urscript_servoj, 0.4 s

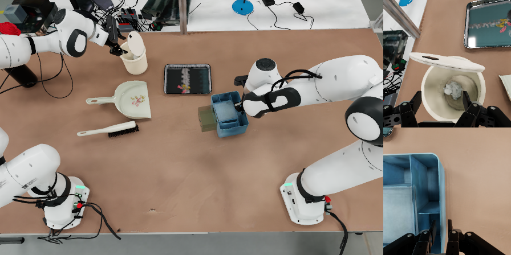R joints 18 0 13 -151 2 151 20, 362 -296 97, 1 0 -100, 18 -98 0, 24. L joints 38 52 -58 -104 32 156 63, 718 300 171, 31 -50 -81, -95 -12 -30, 74. Camera -192 -29 1141, 41 -1 -91, -2 -100 0
servoj([0.3193, 0.0045, 0.2310, -2.6407, 0.0310, 2.6394, 0.3536]) # right
rq_move(186) # right
servoj([0.6593, 0.9132, -1.0192, -1.8216, 0.5499, 2.7265, 1.1023]) # left
rq_move(42) # left

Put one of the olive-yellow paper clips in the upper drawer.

servoj([0.3391, -0.1684, 0.2531, -2.6410, 0.0888, 2.4646, 0.3500]) # right
rq_move(70) # right
servoj([0.8909, 0.7898, -1.1510, -2.0931, 0.5431, 2.7830, 1.0958]) # left
rq_move(156) # left
